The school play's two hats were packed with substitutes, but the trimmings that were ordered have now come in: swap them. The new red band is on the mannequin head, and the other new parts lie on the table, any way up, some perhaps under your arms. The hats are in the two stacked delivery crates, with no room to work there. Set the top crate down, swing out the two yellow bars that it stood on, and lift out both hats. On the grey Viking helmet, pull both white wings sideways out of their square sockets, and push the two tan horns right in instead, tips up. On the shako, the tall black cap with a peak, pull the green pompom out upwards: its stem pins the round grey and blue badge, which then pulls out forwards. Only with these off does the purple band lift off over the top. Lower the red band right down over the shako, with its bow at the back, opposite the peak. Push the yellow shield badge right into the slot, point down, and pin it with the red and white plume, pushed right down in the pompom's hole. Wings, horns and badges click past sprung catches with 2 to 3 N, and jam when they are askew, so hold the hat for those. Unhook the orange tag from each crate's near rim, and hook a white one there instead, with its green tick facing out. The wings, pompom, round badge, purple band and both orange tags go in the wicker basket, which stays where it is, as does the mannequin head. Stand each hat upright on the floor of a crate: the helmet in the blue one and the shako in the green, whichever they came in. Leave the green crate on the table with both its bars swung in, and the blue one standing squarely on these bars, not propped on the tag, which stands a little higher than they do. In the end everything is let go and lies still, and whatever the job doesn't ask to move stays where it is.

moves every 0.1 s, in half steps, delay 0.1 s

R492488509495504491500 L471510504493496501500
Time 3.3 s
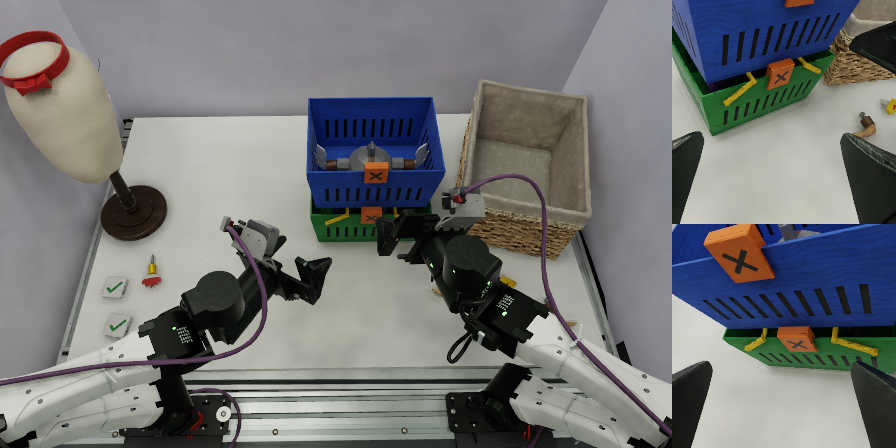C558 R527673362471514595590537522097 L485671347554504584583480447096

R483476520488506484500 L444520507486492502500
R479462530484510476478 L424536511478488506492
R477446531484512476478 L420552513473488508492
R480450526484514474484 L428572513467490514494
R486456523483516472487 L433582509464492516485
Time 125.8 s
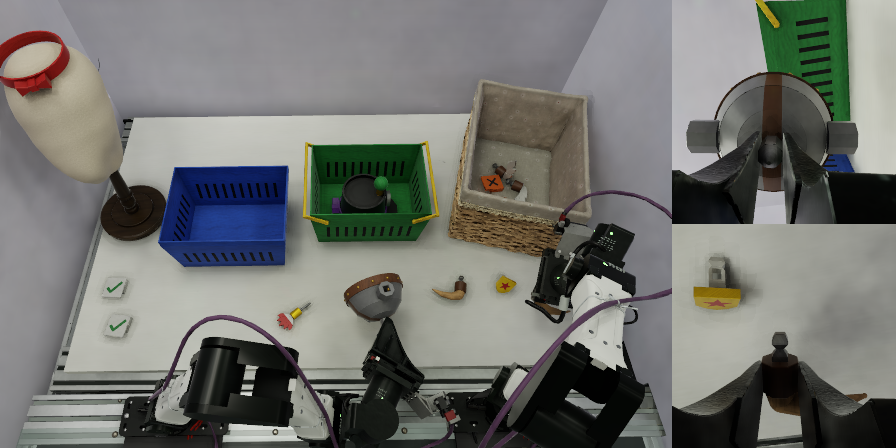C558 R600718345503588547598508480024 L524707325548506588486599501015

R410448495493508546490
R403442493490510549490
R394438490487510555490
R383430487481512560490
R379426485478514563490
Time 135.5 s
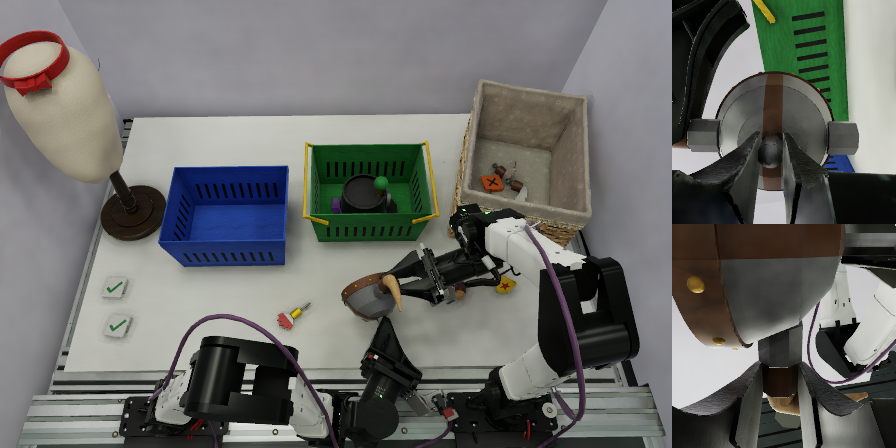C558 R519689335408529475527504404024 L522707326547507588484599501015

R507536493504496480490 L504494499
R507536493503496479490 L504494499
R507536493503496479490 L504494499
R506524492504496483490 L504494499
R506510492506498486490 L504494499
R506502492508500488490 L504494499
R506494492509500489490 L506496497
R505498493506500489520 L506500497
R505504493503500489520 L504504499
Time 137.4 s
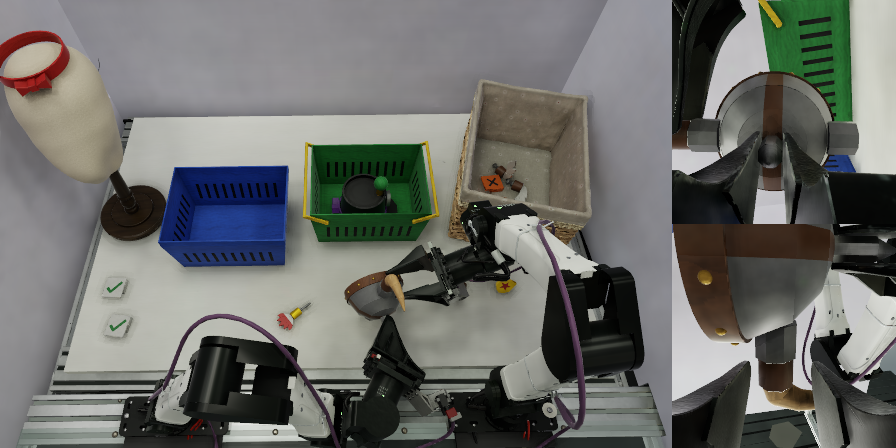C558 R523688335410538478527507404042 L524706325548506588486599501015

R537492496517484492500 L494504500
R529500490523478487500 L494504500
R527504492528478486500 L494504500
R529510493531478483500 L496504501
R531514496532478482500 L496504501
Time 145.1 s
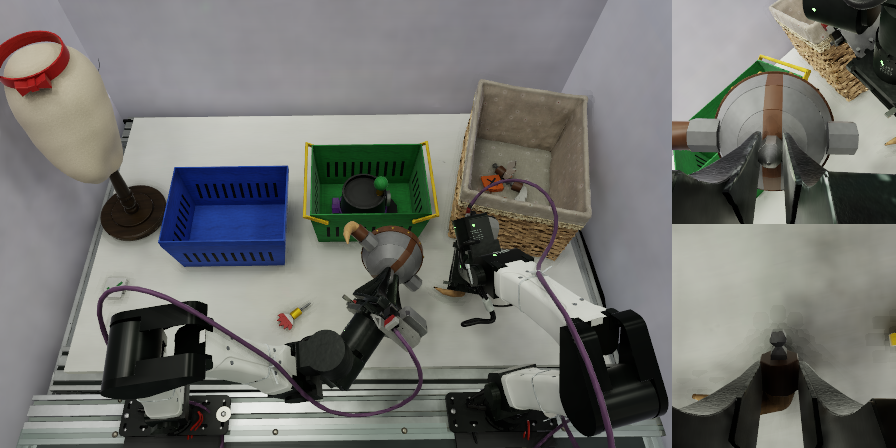C558 R566729357511587548598499479024 L523680338559483579573552456015

R478450479507468520490
R473458473507458523490
R468470464503450524490
R463484455499446525490
R459490451496442528490
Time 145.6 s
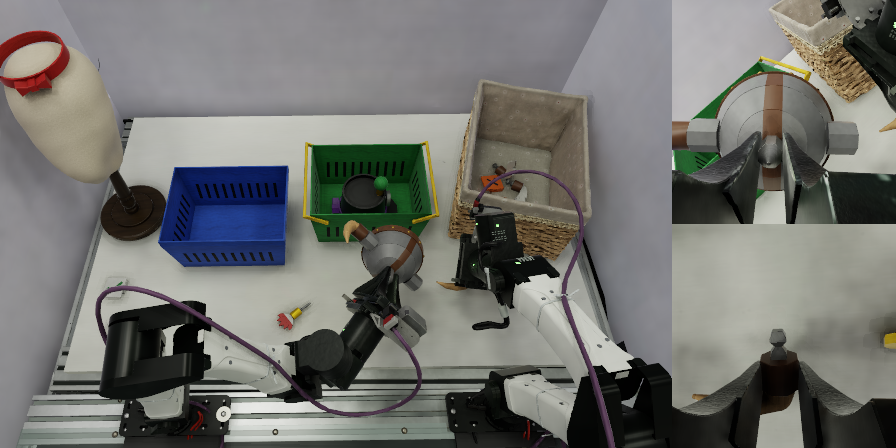C558 R564719356494582556599510495024 L523679338559483579574551456015

R456488451497440530490
R454486452498440531490
R450482451500438533490
R447476450502438533490
R447472450504436534490
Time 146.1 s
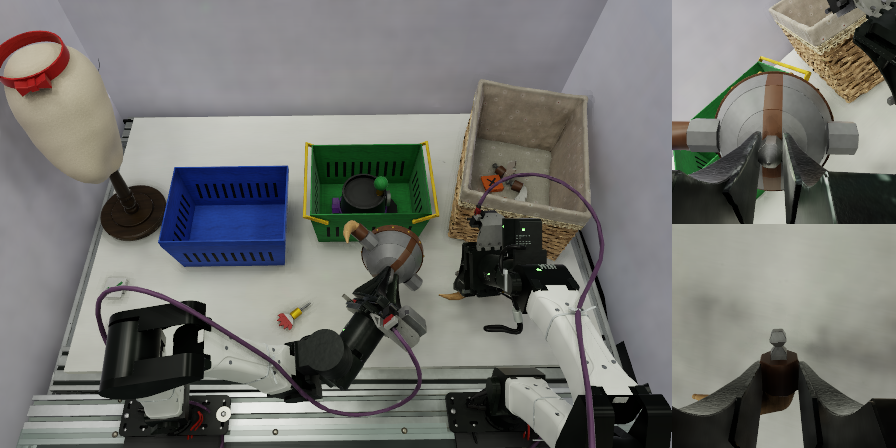C558 R561717350468579552595524522024 L523679338559483579574551456015

R447464450506436537490
R447458453508436539490
R447452456509438540490
R446448457510438542490
R446446457512438543490
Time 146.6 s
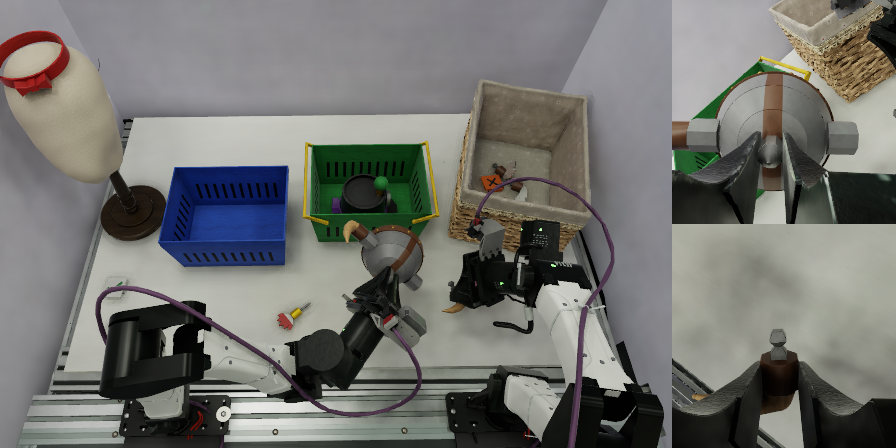C558 R556714344442571540579537549024 L523679338559483579574551456015

R446444455512438543490
R446442455510440544490
R446438455510442544490
R446436457509446546490
R448436460507454544490
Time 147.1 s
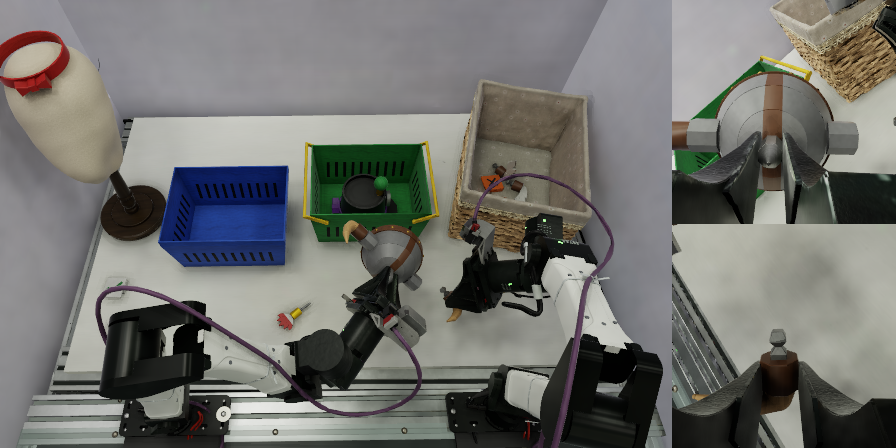C558 R551710339422559520552544573024 L523679338559483579574551456015

R452438465505462541490
R453442472502472536490
R456444478501480531490
R457446485498486528490
R460446488497490527490
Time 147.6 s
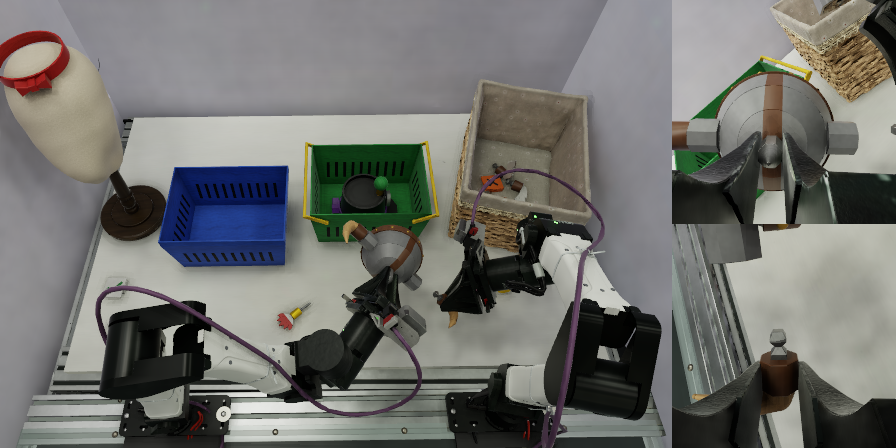C558 R547706336413549505530545584024 L523679338559483579574551456015

R462448491496492525490
R464450490493494525490
R469456490490496522490
R474460491489498521490
R476462492490500519490
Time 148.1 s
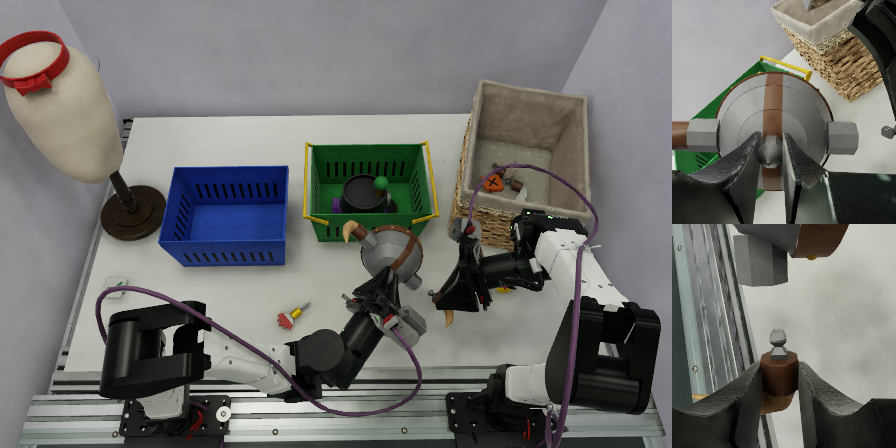C558 R544703335411546501524544587024 L523679338559483579574551456015

R476462492490502519490
R478462490490502519490
R478462490490502519490
R479466492491502516490
R483474493494502514490
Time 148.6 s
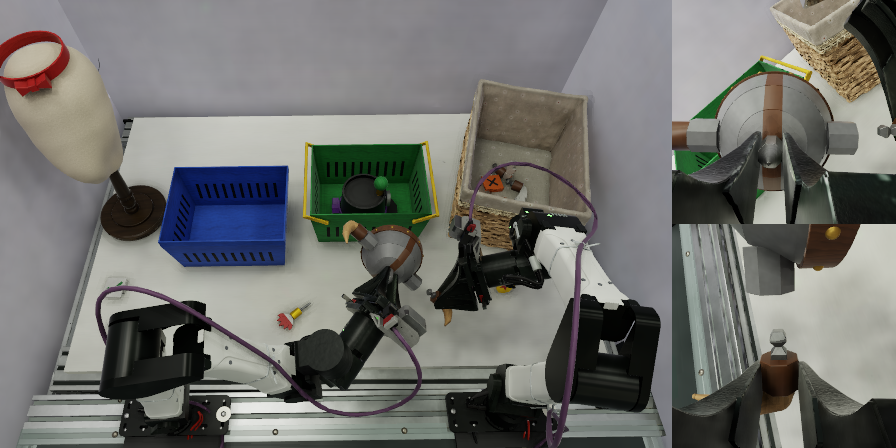C558 R543701335410543501522546586024 L523679338559483579574551456015

R489484494492502509490
R496492496494502505490
R499496499
hold
hold
